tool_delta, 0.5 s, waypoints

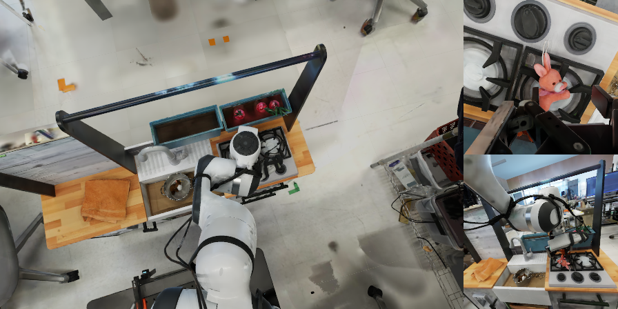R 39 1025 228, 1 100 8, -82 6 -57, 67. Camera 1232, 0 97 24, 100 0 0

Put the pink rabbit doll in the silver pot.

R491489536502498502501
